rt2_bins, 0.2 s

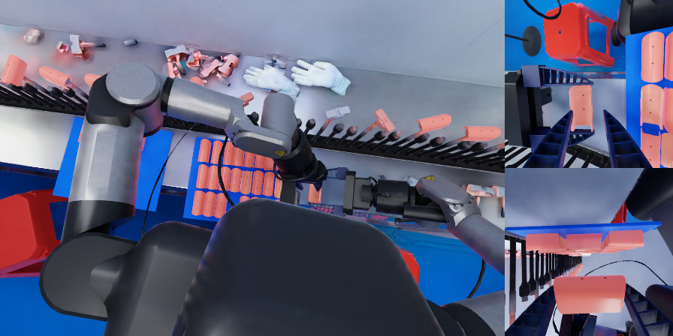R 241 -133 100, -8 91 -41, -100 -9 1, 75. L 244 -114 125, -24 -46 -86, -9 89 -45, 40. Camera 122 20 864, 18 4 -98, 23 -97 0

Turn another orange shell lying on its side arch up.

0 128 128 128 128 128 128 86 128 128 136 131 127 129 146
